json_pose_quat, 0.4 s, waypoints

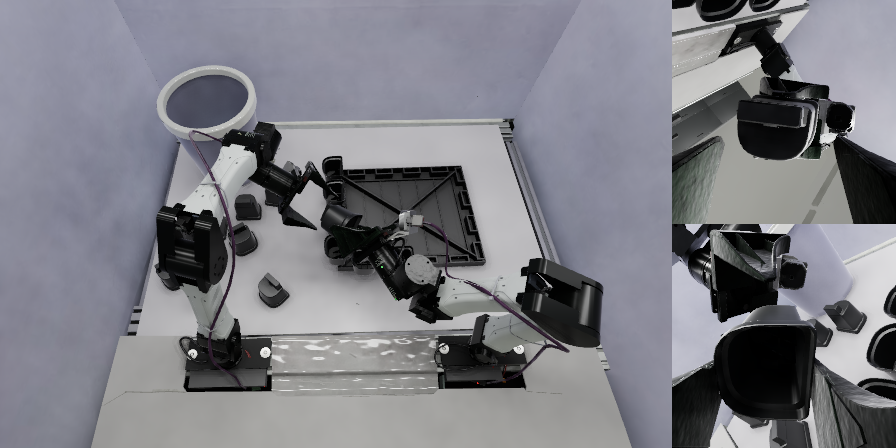R 225 24 248, 84 52 18, 47 -51 -72, 60. L 270 72 249, -20 -81 -56, 57 -56 60, 85. Camera -169 45 960, 49 0 -87, -2 -100 -1
{"right": {"position": [0.225, 0.024, 0.248], "rotation": [0.488, -0.637, 0.085, -0.591], "gripper": 0.060}, "left": {"position": [0.270, 0.072, 0.249], "rotation": [0.413, 0.854, 0.222, -0.227], "gripper": 0.085}}

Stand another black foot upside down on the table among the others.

{"right": {"position": [0.226, 0.018, 0.259], "rotation": [0.509, -0.612, 0.123, -0.593], "gripper": 0.019}, "left": {"position": [0.259, 0.053, 0.257], "rotation": [0.432, 0.840, 0.227, -0.235], "gripper": 0.086}}
